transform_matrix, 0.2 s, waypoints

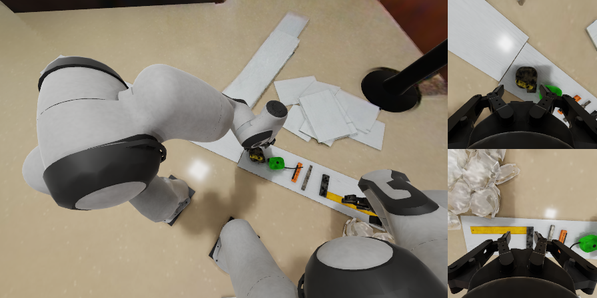R 395 -516 165, 1 0 -100, -18 98 0, 55. L 412 -48 127, -3 -4 -100, 69 -73 1, 85. Camera 113 -41 830, 28 18 -94, 54 -84 0
right matrix: -0.983 -0.183 0.005 0.395 -0.183 0.983 0.000 -0.516 -0.005 -0.001 -1.000 0.165; gripper: 0.055
left matrix: 0.725 0.689 -0.025 0.412 0.688 -0.725 -0.039 -0.048 -0.045 0.011 -0.999 0.127; gripper: 0.085

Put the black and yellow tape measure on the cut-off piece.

left matrix: 0.713 0.702 -0.001 0.351 0.702 -0.713 -0.001 -0.011 -0.002 0.000 -1.000 0.167
